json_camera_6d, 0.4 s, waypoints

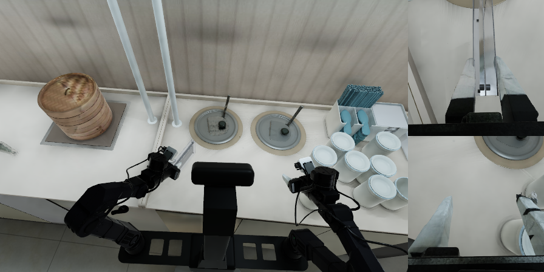R 347 145 847, -12 -30 95, 97 -23 5, 70. L -117 117 960, 43 -25 87, 85 44 -29, 22. Camera 1021, 0 -55 -84
{"right": {"position": [0.347, 0.145, 0.847], "rotation": [-0.204, -0.926, -0.319, 0.971, -0.232, 0.053], "gripper": 0.070}, "left": {"position": [-0.117, 0.117, 0.960], "rotation": [0.310, -0.862, -0.402, 0.850, 0.440, -0.289], "gripper": 0.022}}

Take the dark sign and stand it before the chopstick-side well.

{"right": {"position": [0.307, 0.112, 0.858], "rotation": [-0.427, -0.875, -0.228, 0.865, -0.469, 0.179], "gripper": 0.066}, "left": {"position": [-0.080, 0.097, 0.939], "rotation": [0.384, -0.773, -0.504, 0.684, 0.605, -0.408], "gripper": 0.000}}
